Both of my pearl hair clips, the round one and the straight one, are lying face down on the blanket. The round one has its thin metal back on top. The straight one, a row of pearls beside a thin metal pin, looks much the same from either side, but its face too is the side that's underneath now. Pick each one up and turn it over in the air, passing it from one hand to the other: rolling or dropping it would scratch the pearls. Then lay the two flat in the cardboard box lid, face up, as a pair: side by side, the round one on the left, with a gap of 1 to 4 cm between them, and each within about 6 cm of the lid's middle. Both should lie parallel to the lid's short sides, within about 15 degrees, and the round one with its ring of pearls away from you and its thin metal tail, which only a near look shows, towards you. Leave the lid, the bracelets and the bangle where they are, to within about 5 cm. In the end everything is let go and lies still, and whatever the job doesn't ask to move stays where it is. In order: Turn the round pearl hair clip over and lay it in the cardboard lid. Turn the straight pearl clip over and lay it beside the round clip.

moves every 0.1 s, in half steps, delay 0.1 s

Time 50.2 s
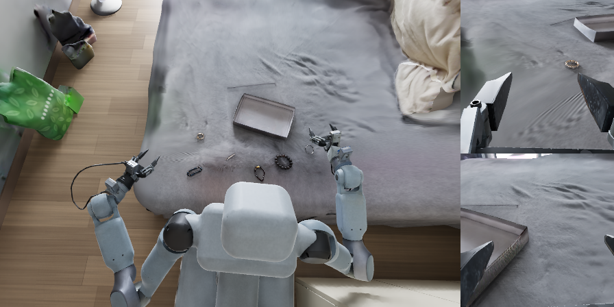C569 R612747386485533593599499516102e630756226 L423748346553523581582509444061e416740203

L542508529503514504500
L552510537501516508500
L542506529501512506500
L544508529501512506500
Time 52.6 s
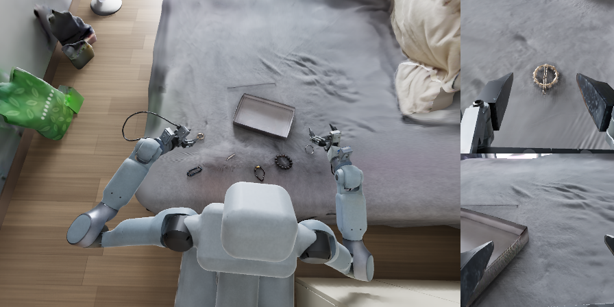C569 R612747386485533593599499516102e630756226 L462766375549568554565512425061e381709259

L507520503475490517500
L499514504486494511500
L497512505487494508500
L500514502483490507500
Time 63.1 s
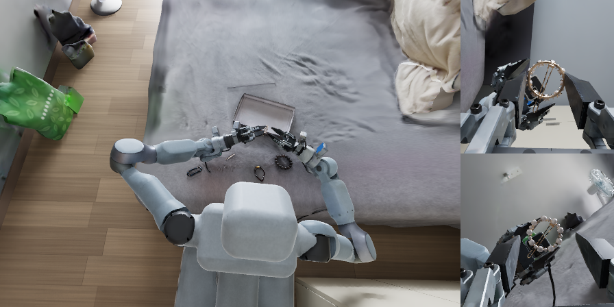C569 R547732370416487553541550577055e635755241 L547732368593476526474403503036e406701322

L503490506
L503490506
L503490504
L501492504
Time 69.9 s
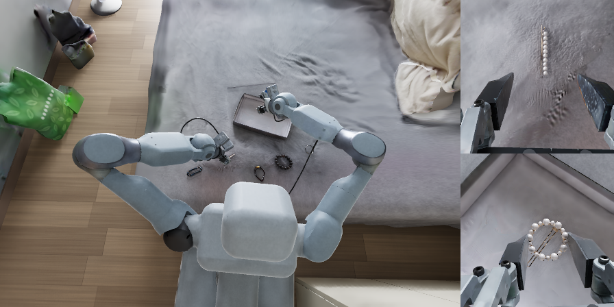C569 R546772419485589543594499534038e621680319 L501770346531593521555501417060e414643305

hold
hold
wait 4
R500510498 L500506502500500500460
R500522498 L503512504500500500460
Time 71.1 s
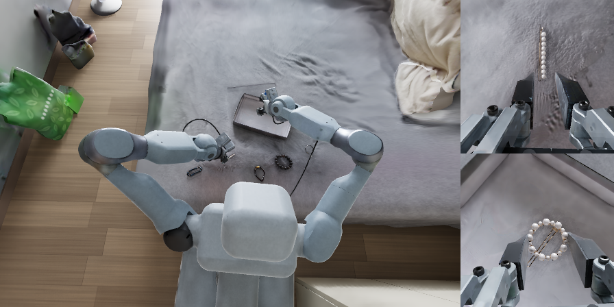C569 R546777419486589543594499533038e619677320 L503773346530593521555501417019e420640309

R499524494e485484505 L505518503
R499524494e483476505 L505516503e529492515
R504520497 L505516505e531490515
R501520496 L501516506498498502500
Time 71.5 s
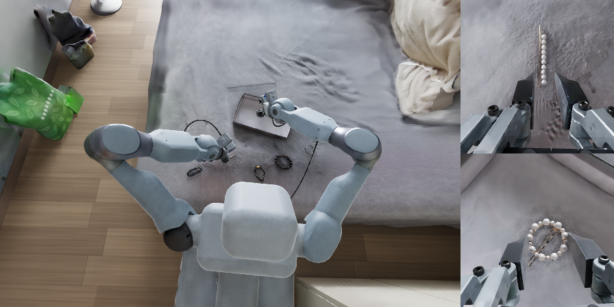C569 R546781418486589543594499533038e617675321 L504776347530593521555501417019e424640311

R499514496 L501510504
R499516496e485480505 L503510504
R500516498e481474506 L505510503
R504512499 L505510503
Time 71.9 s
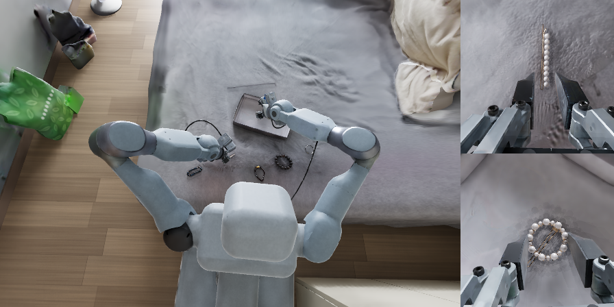C569 R545784418485589543594500534038e615674322 L504779347529593520556500417019e426640313

R506512499 L505510503
R500514498 L503512504
R499516496e489490504 L502512502
R499510496e488486502 L502506502
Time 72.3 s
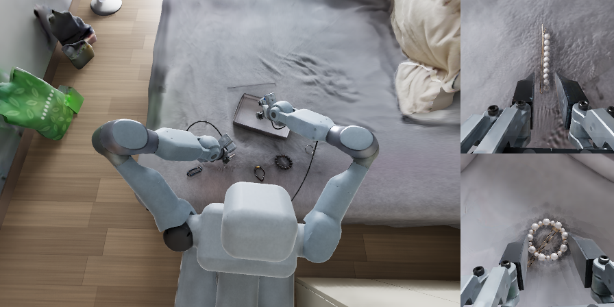C569 R546786418485589543594499533038e613673322 L504780348530593520556500417019e427641315

R501506496
R501506496
R501506496
R501506496
R501506496
R501504496
R501504496
R501504496
R501504496
R499504496
R500504498
R500502498
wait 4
L498504498
L498506498
L497506496
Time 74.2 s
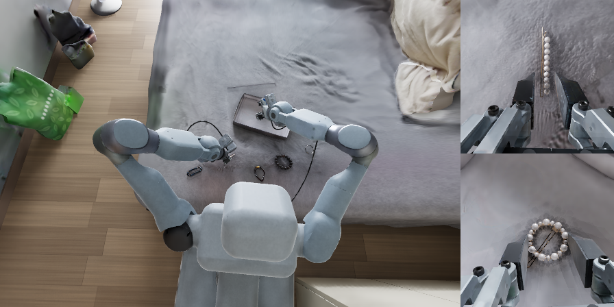C569 R546786418486589543594499533038e612672323 L505781348530593521556501417019e427641315

L495506497
L495506497
L495506495
L495506495
L495506495
L495506495
L495506495
L495506495
L495506495
L495506495
L495506495
L495506495
R500500498500498500517 L495504495498498502488
R500500498500498500517 L495504495498498502488
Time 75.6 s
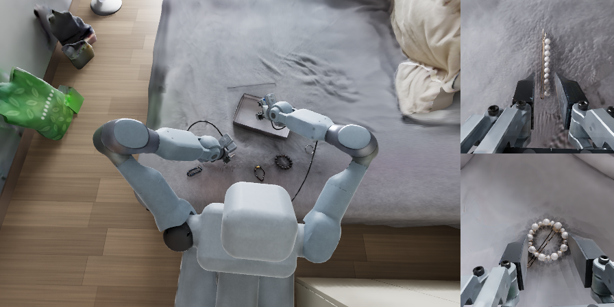C569 R546786418485589543594499534041e612672323 L505781348530593521556500417015e427641316

R502496500500500500513 L495504497498500502492
R509490502 L495502497
R511478504e493470493 L495488497
R509464504e492460489 L498474498
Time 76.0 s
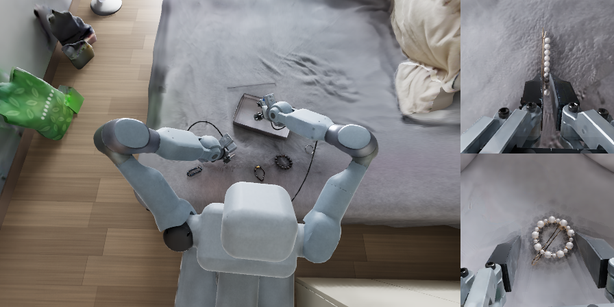C569 R546786416485590541594500534054e613670322 L504781348529594520556501417008e426641315

R502436502504504511500 L505462505494496489500
R495414495505508526500 L510458510488492478500
R498432502506508521500 L503472516493492483500
R494436491506508521500 L505472517493492483500
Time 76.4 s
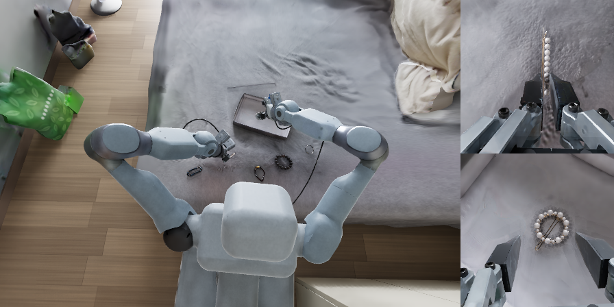C569 R546777414478588542595510530054e618665317 L505775348536592515559490420008e421641310

R489430474505508528500 L510466512488492478500e476500478
R497438486506506519500 L505472517493492485500e493490483
R492444477506506519500 L506474521493492485500
R489440463505510528500 L513468516488492478500
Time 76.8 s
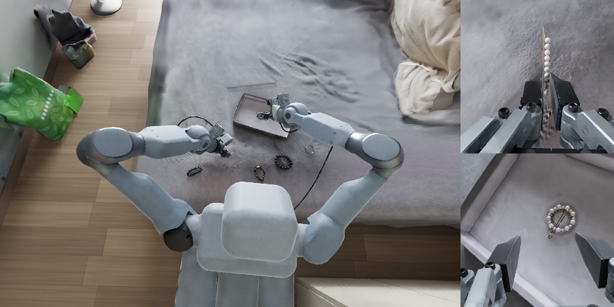C569 R544769407467584543594524525054e627665309 L507770348547588509560476423008e417642307

R497450474504508520500 L506474519491492483500
R492454469504506520500 L508476519491492483500e495500497
R488446457505508528500 L515472518486492478500e496502499
R497458470506508519500 L506480521491494485500
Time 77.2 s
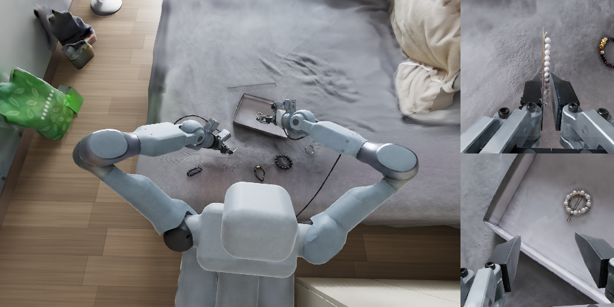C569 R544763397456578544590539519054e636666300 L510764351559581504559461430008e414644306

R490462467504506522500 L508478523491492483500
R488456457505510528500 L516472519485490476500
R494460454504512532500 L519470527485488474500e496514509
R487464454504510532500e549552434 L521470527485488474500e503512514
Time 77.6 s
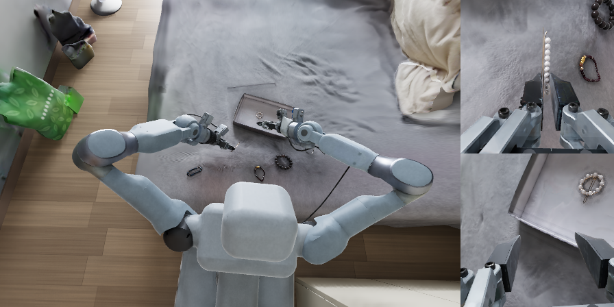C569 R541758388446569547583555514054e645672289 L513759354570572500556445438008e412647308

R491472463502512532500e544556439 L519474527483490475500
R490472465502512532500 L520474529483490475500
R491474471504512532500 L520476531483488475500
R491476475504512532500 L523476526485488472500
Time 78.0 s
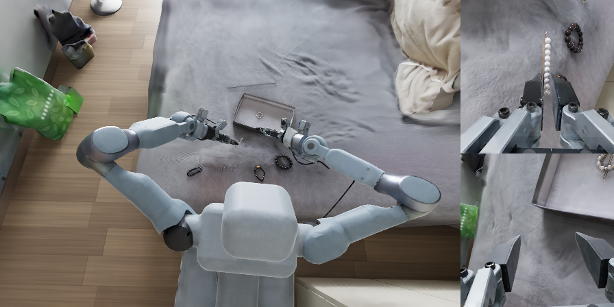C569 R538754379435556552569572508054e652681279 L517754359582558498549429450008e412652311

R494482479502512532500 L520480523485490472500e504524522
R495484483502514532500 L520480521483490473500e509522525
R496486487501514530500 L514488520484490477500
R494488487501512530500e510538476 L513490518484490477500
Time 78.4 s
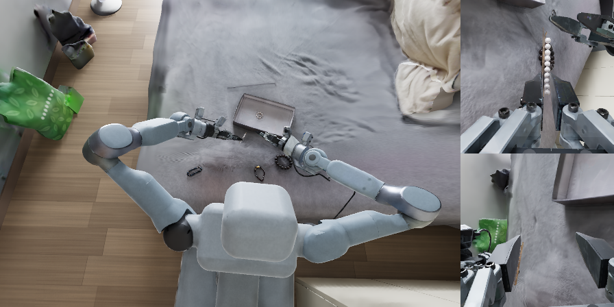C569 R536752374429541557551586502054e655687272 L521750362591541497537415463008e411658316

R495488493501512530500e507538482 L515486518483488473500
R495486497501514530500 L515488516483488473500
R492486499503514530500 L515490514485490474500
R490488502503512530500 L517490513485490474500
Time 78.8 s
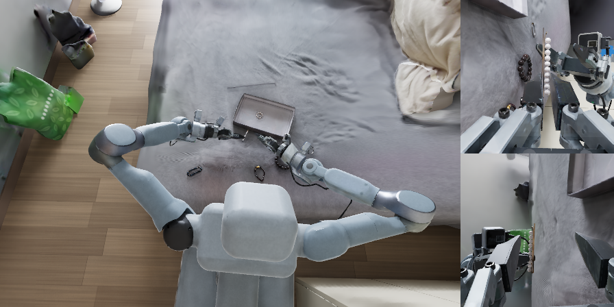C569 R533750371426525563530595498054e656693271 L524748364597524500523405477008e411665319

R494494503501506516500 L510492510491494483500
R498494511503506514500e497526507 L507494507492494487500
R499488518503510518500e496532511 L510488510491492483500
R497492517503510518500 L510492508491492481500
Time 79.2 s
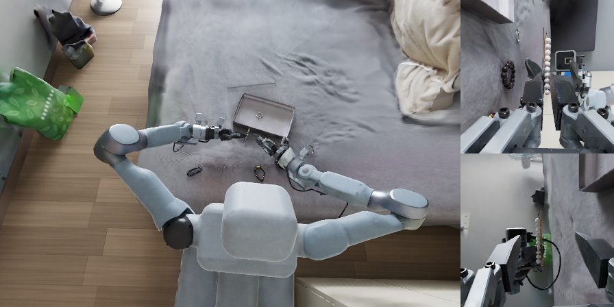C569 R531750371426515566516599496054e655698274 L526747366599512503512402486008e411672322

R497490517504510520500 L510494508491492481500
R498490521504510522500 L512492508489492482500
R500492520503508518500e494542509 L511494506489494482500e488546502
R503492516503506508500e497530496 L507494505496496491500e487534496
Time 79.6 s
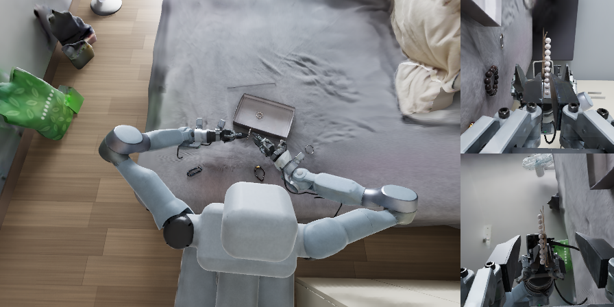C569 R528750372428504569501600495054e653703278 L529747366600500507501400494008e410677324

R509490515504504501500 L499496506
R508488513 L499490504
R508488513 L499492504
R510488512 L499492504
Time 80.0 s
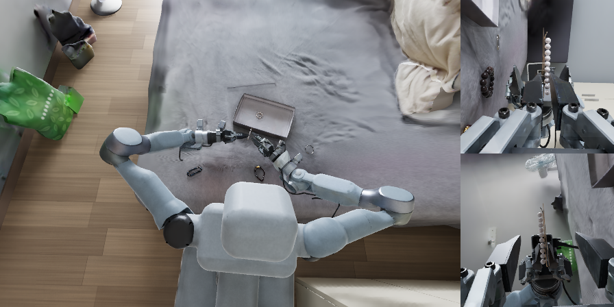C569 R528750372428503569500600495054e653706278 L529747367600500508500400495008e409680324

R511488514 L501492504
R508492511 L501494504
R505494507 L500494502
R503496504
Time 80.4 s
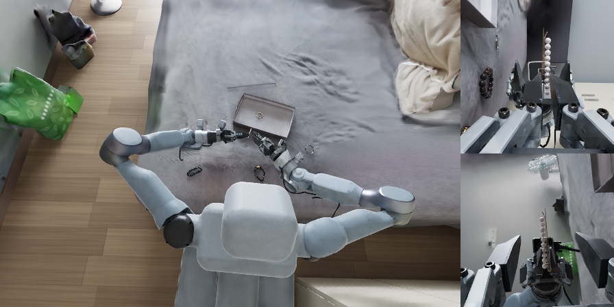C569 R529749374429503570500600496054e653706277 L529746367600499509500400494008e409680323

hold
hold
hold
R496500503500500500464
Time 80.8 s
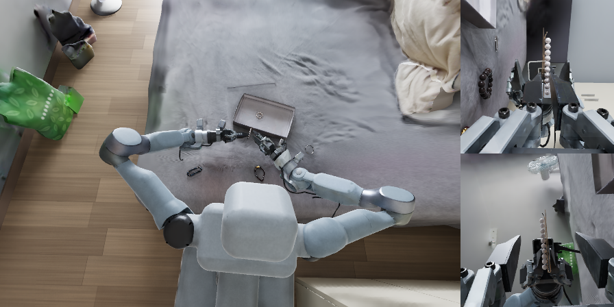C569 R530748374429503570500600497054e653706278 L529746367600499509499400494008e409680323

R491498506500500500464
R485496509500500500474
R485496509500500500492e496522503
R485496507e497526496
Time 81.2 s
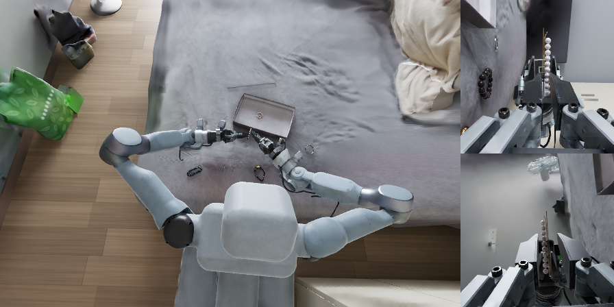C569 R528748376429503571501600497019e653707279 L529746367600499509499400494008e409680323

R487498506
R491500504
R496502501
hold
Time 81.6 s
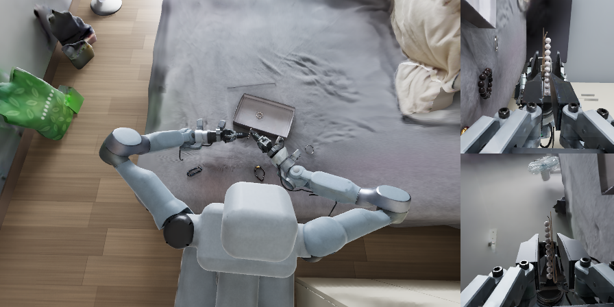C569 R527747377429503571501600497019e652710279 L529746367600499509499400494008e409680323

hold
R498502498
R498502498
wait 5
R498500498500500500488
R496500499500500500488
R496500499500500500492
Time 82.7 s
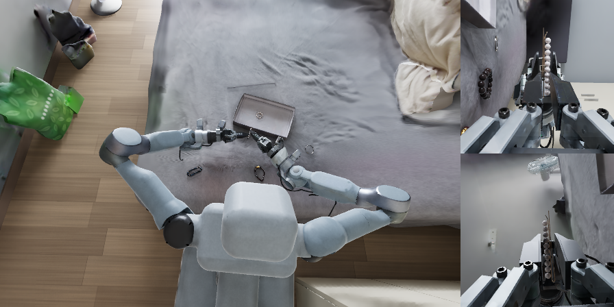C569 R526748376429503571501600497008e652710279 L529746367600499509499400494008e409680323

Re501510494
Re501510494
hold
hold
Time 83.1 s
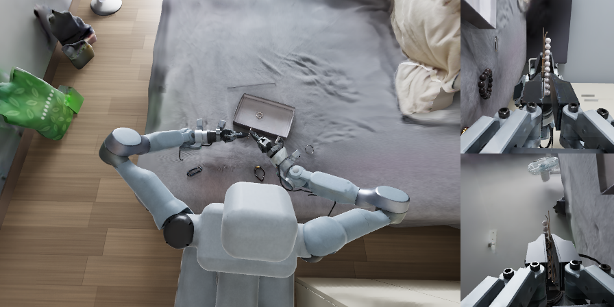C569 R526748377430503571501600497008e652711279 L528746367600499509500400494008e409680323

hold
hold
hold
L500500500500502500540
L500500500500502500540
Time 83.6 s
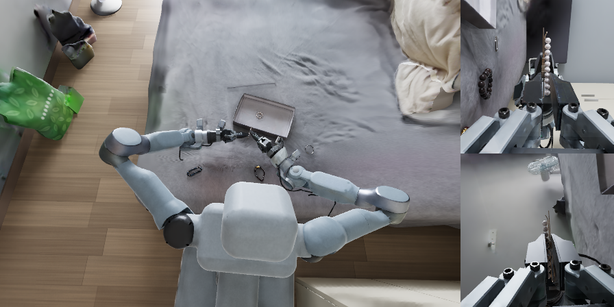C569 R526748376429503570501600497008e652711278 L529746367600499508499400494017e409680323

R516500499 L487502504500500500540
R530500497 L475502507500500500524
R548502518496502487500e516490454 L465500508500498500512e476512480
R554506537491502475500e516482456 L463500509e474510478
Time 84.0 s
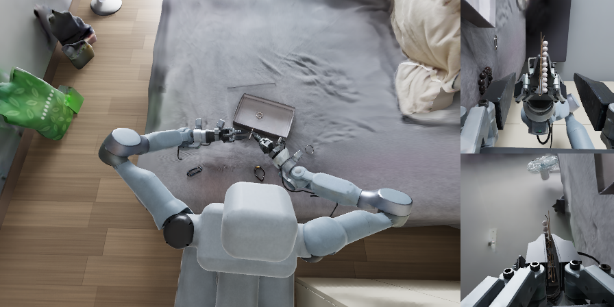C569 R530750376429508570505600494008e654709275 L525746368600499508499400494059e407681322

R559496558493502471500 L465496508
R552500564492502469500 L467498508
R554498572494502469500 L465498508
R547500571494502469500 L465498506
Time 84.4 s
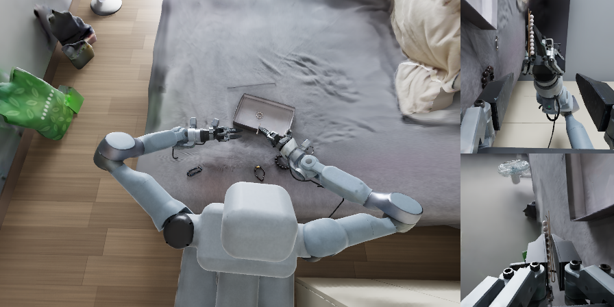C569 R540753386432529568527595487008e655706272 L519745369600498508499400494060e404681318

R544502573494502469500e493504526 L467498506
R539504568492502469500e490510532 L469498506
R538506564493502471500 L470498505
R531506557493502471500 L472498505
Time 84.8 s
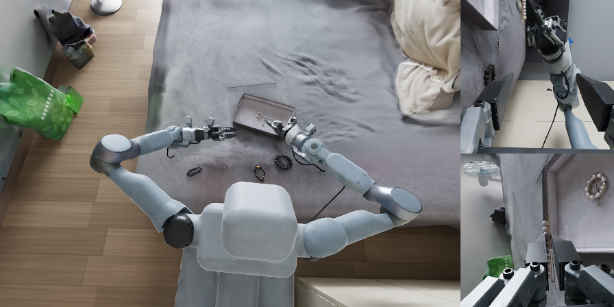C569 R548756398441548565548586480008e653704278 L513744369600498508499400494060e402680316

R528504552492502469500 L474498505e502486498
R523504547492500469500 L476498504e504484501
R522506543492500469500e476504549 L478500502
R521510537492502469500e474508549 L478500502
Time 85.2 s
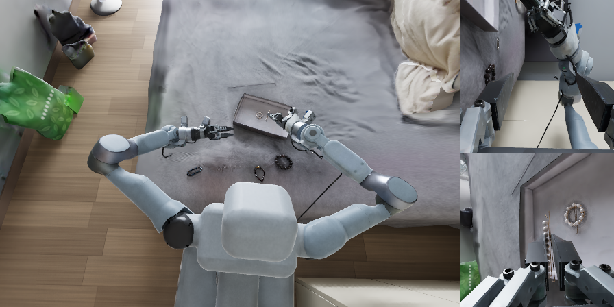C569 R553760406455565561567570475008e649703288 L509743370600498508499400494060e401679315

R514506532491502471500 L476498504
R511508528491502471500 L476498504e504486501
R511504528493502471500 L478498502e507484503
R510510523490500469500 L480502502
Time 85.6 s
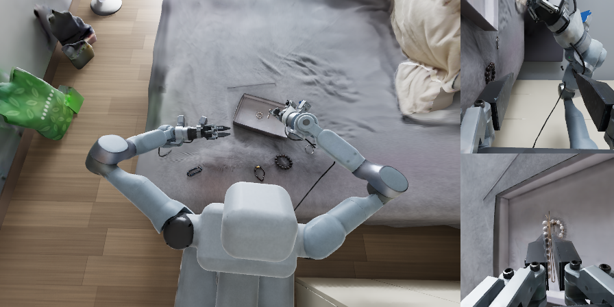C569 R556763410471577556580552470008e643702298 L505742370600498509499400494060e401677314

R510508521490500469500e459500554 L486502503
R509508519492500469500e457506553 L492502503
R505512515490502469500 L496502501
R504514513490502469500 L496502501e510490508
